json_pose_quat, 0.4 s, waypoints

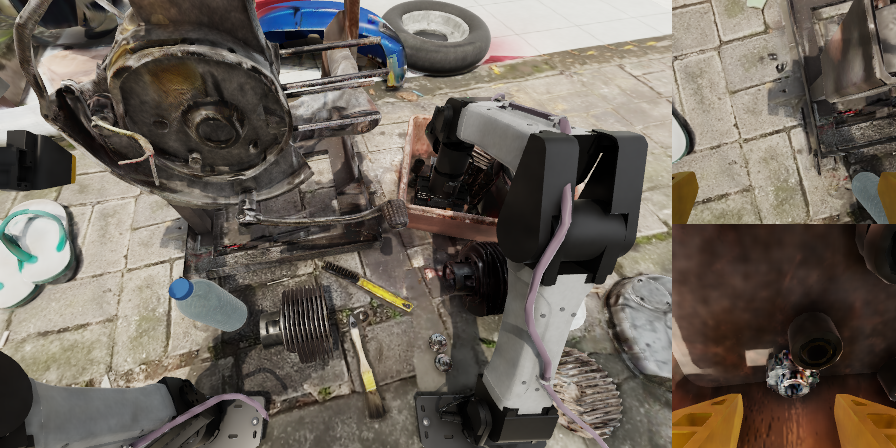R 385 -218 40, -21 -2 -98, -27 -96 8, 47. L 282 393 312, 48 -2 -88, -2 -100 2, 94. Camera 53 3 565, 51 1 -86, 0 -100 -1
{"right": {"position": [0.385, -0.218, 0.040], "rotation": [0.025, 0.985, -0.138, -0.101], "gripper": 0.047}, "left": {"position": [0.282, 0.393, 0.312], "rotation": [0.010, 0.969, -0.006, 0.246], "gripper": 0.094}}

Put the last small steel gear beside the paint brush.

{"right": {"position": [0.384, -0.225, 0.042], "rotation": [0.040, 0.985, -0.128, -0.108]}, "left": {"position": [0.282, 0.393, 0.313]}}
